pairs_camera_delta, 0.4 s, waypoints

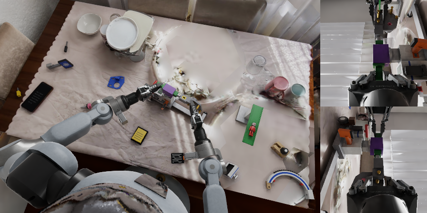R 139 -13 932, -21 -92 33, -1 -34 -94, 29. L 3 -98 959, 89 -43 15, 0 34 94, 18. Camera 1011, 0 -35 -94

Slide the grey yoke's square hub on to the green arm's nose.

R: position x=-9 y=-5 z=+2 rotation rx=+0.0 ry=+0.1 rz=-0.1 grip=-29 | L: position x=+0 y=+0 z=+0 grip=-18
